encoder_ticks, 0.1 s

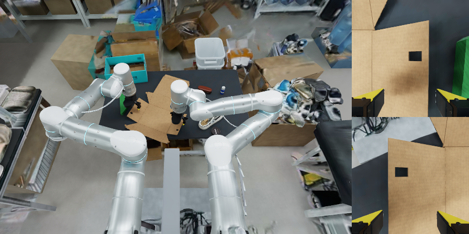R joints -9 56 -8 144 -98 14 24, 596 -15 58, 1 1 -100, 40 92 2, 68. L joints 97 76 13 96 85 16 93, 740 339 52, 0 0 -100, 39 92 0, 67. Camera -117 -18 1266, 53 2 -85, 0 -100 -2
1942,2680,1953,3685,930,2209,2319,68,3156,2912,2194,3146,3015,2227,3107,67

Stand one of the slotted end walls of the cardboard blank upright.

1926,2672,1919,3684,907,2242,2327,68,3142,2901,2211,3137,3028,2238,3104,67
